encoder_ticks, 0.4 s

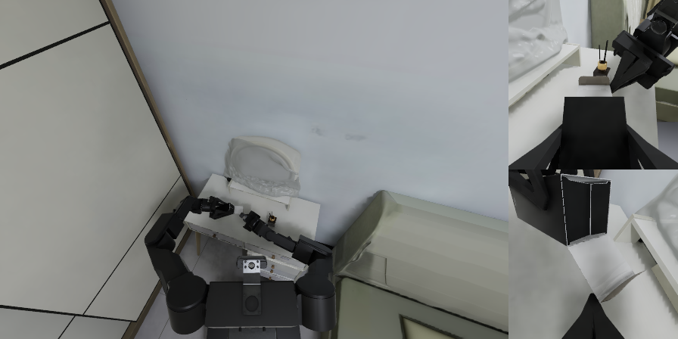R joints -36 20 67 -94 -18 -9 33, 468 55 109, 68 60 -42, 73 -57 37, 0. L joints 57 -36 -66 52 22 -71 34, 493 154 145, 1 -97 -22, -100 0 -1, 50. Camera -78 -11 1206, 63 0 -78, -1 -100 -1
1637,2276,2812,973,1838,1940,2419,0,2700,1635,1297,2641,2300,1238,2434,50

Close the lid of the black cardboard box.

1585,2227,2800,952,1831,1933,2487,0,2700,1635,1297,2641,2300,1237,2434,47
